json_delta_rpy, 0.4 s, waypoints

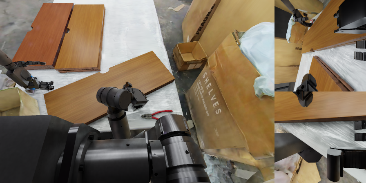R 273 -264 100, -15 61 -78, 15 79 59, 121, tips -61 -29 152, -100 -166 147, -77 -187 143, -6 -90 62. L 472 253 139, 46 -86 -20, -57 -12 -81, 121, tips -61 51 146, -91 186 128, -70 213 122, -11 105 32. Camera 27 -297 758, 44 -4 -90, -4 -100 2

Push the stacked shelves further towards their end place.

{"right": {"position": {"x": 1.0, "y": 0.6, "z": -2.7}, "rotation": {"roll": 0.0, "pitch": 0.0, "yaw": -0.4}, "grip": 1.00, "thumb": {"thumb_x": 0.2, "thumb_y": -0.2, "thumb_z": -0.1}, "middle": {"middle_x": 0.2, "middle_y": 0.3, "middle_z": 0.1}, "ring": {"ring_x": -0.1, "ring_y": 0.2, "ring_z": -0.7}}, "left": {"position": {"x": -1.0, "y": 0.8, "z": -10.5}, "rotation": {"roll": 0.2, "pitch": -0.1, "yaw": 0.0}, "grip": 0.96, "thumb": {"thumb_x": 0.5, "thumb_y": 0.9, "thumb_z": -0.3}, "index": {"index_x": 0.2, "index_y": -0.3, "index_z": 0.1}, "middle": {"middle_x": 0.1, "middle_y": -0.1, "middle_z": 0.0}, "ring": {"ring_x": 0.0, "ring_y": 0.0, "ring_z": 0.1}}}
